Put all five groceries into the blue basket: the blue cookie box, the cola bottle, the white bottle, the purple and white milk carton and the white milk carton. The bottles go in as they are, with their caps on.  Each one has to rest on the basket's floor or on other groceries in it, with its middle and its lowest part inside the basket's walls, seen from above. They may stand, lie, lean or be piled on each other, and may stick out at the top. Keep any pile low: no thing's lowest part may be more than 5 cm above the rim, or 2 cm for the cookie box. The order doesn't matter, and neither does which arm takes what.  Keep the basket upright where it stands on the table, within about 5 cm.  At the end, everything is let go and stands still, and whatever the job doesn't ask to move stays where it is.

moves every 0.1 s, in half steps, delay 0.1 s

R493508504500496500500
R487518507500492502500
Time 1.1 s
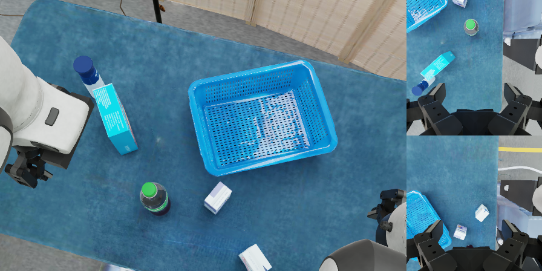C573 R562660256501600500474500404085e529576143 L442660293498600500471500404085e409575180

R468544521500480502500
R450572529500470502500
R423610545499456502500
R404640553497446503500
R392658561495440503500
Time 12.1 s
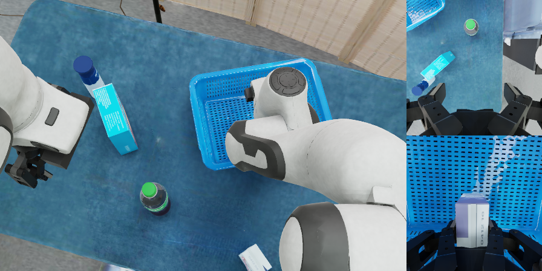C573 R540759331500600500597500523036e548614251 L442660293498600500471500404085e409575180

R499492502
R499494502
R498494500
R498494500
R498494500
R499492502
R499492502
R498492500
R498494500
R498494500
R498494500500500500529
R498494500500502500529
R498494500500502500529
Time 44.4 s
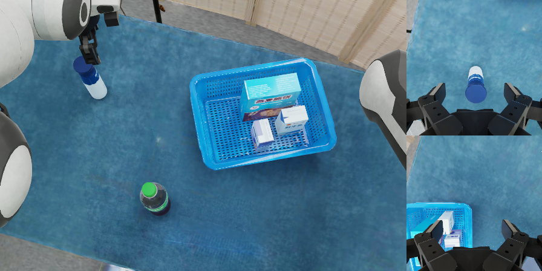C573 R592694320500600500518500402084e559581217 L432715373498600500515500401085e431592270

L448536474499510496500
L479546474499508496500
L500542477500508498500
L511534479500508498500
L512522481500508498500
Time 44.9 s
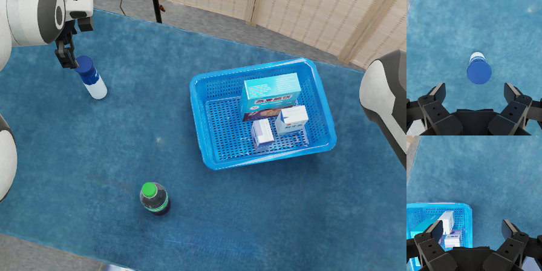C573 R592694320500600500518500402084e559581217 L421719372499600500515500401085e427593272

L512512481499508496500
L512508481499508496500
L512508481499508496500
L512508481499508496500
L512508481499508496500
L510508481500508498500
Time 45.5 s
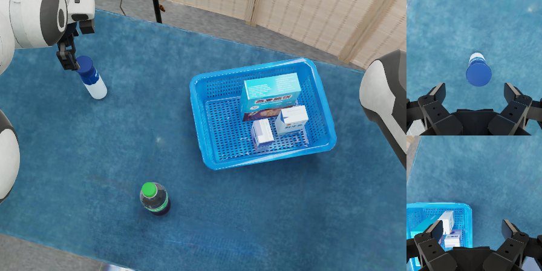C573 R592694320500600500518500402084e559581217 L422720372499600500514500401085e428593273

L504504484
L501500489
L498496492
L499494494
L499494494
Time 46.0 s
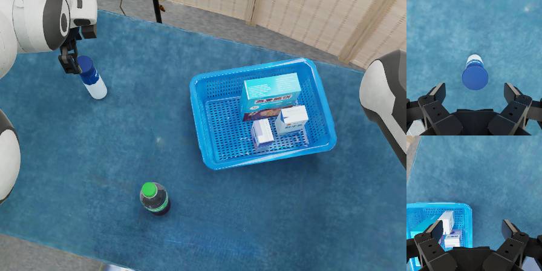C573 R592694320500600500518500402084e559581217 L423722370499600499511499401085e428593273

L499494494
L499494494
L499494494
L499494494
L499494494
L499494494
L499496496
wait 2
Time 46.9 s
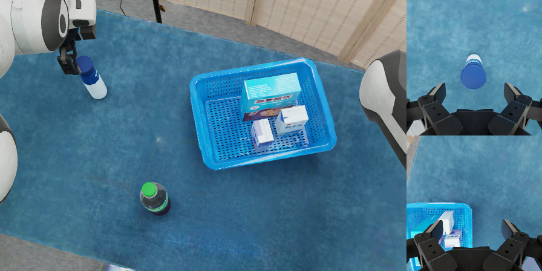C573 R592694320500600500518500402084e559581217 L423721369500600499511500401085e427592272

hold
hold
L500512502
L499522504
L499550504
L500576506
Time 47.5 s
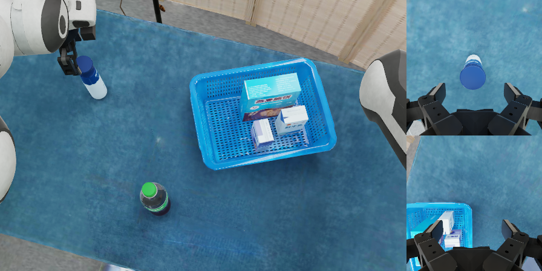C573 R592694320500600500518500402084e559581217 L423722369500600500511500401085e427593272

L498594509
L499604511
L499592513
L500574516
L501546520
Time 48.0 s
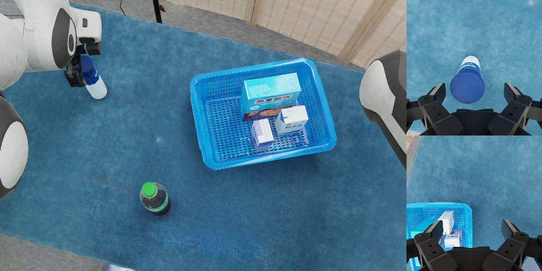C573 R592694320500600500518500402084e559581217 L422735367499600499510499401085e427598277

L502526524
L503514526
L503510526
L502512524
L501514520
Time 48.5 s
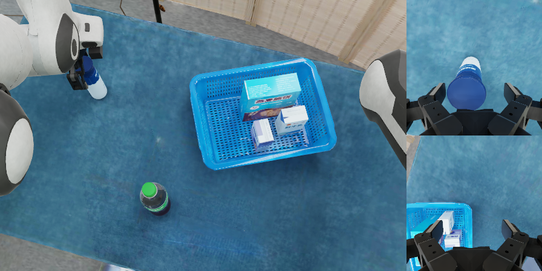C573 R592694320500600500518500402084e559581217 L423738368500600500511500401085e428600278

L500514515
L500512506
L499506502
hold
L499494496
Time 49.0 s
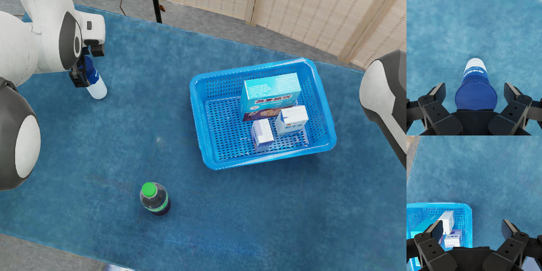C573 R592694320500600500518500402084e559581217 L423740370500600500511500401085e428603280

L501490496
L500490494
L500490494
L500492494
L500492492
L500492492
L500492492
L500492492500498500460
L500492492500498500460
L500492492500500500460
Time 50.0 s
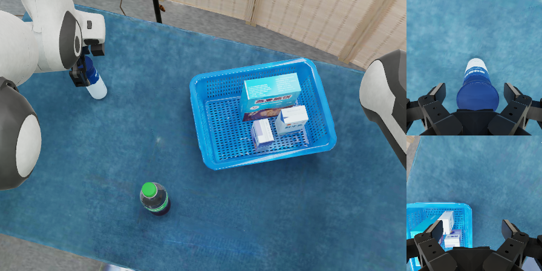C573 R592694320500600500518500402084e559581217 L423740371500600500511500401077e428603281

L500492492500500500460
L500492492500500500460
L500492492500500500460
L499492494500500500460
L499492494500500500460
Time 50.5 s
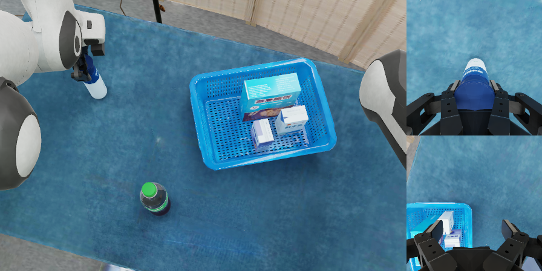C573 R592694320500600500518500402084e559581217 L423740371500600500511500401042e428603281

L499492494500500500460
L499492494
L499492494
L499492494
L499492494
L499476494
L499460494
L500424494
L500390492
L505348488
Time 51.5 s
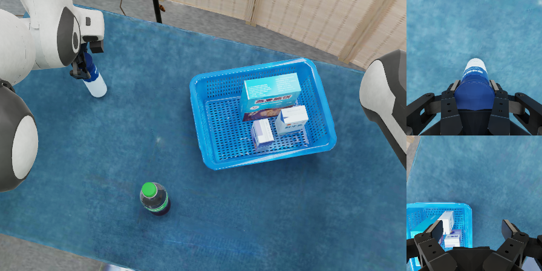C573 R592694320500600500518500402084e559581217 L423736371501600500511500401042e428601279

L509318485
L529316478501504504490
L551326473500504506490
L592354464500506508490
L621380458501506510490
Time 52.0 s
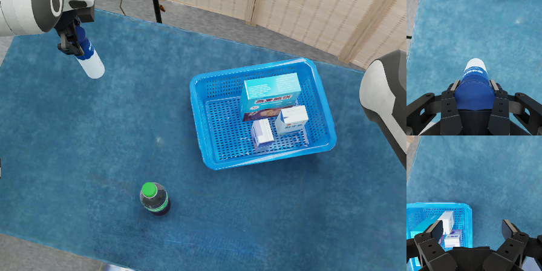C573 R592694320500600500518500402084e559581217 L429706371504600500508499400042e427587267

L652412457501508510490
L668434455501508510490
L674458455500508508490
L673474458502508508490
L671492464502508510490
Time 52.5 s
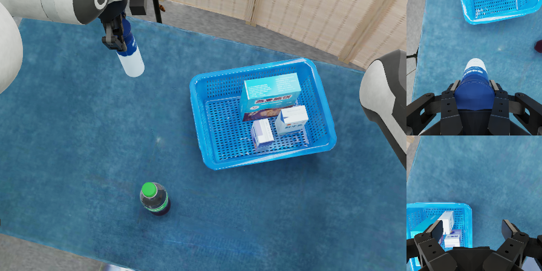C573 R592694320500600500518500402084e559581217 L460690363504600499499499400042e433581257

L668506469502508510490
L668526478502508510490
L670546485504508509490
L654580496504506509490
L644604504504504509490
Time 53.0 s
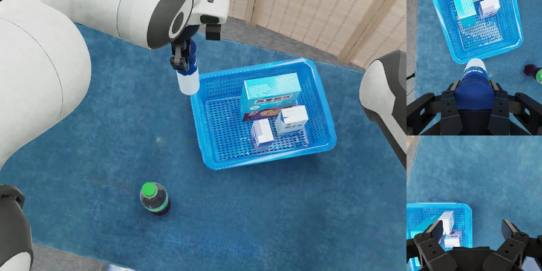C573 R592694320500600500518500402084e559581217 L493692352504600497490498401042e441583256

L609630515506502509490
L582646522506500509490
L551646528508498506490
L531640531508496506490
L518620530508496506490
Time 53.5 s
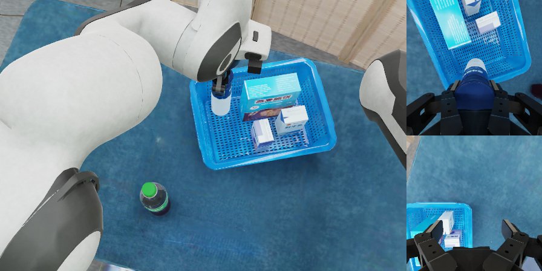C573 R592694320500600500518500402084e559581217 L510715349502600497486497401042e452594264

L516602529508496506490
L515580527507496504490
L517566527507496504490
L517548525507496504490
L516538523507496504490
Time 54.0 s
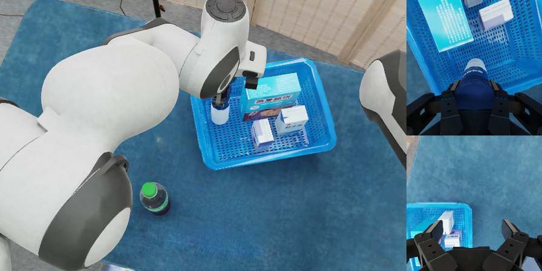C573 R592694320500600500518500402084e559581217 L510733350502600496486497401042e456603270

L516530523507496504490
L516526521507496504490
L516520521507496504490
L516516521507496504490
L515512519507496504490
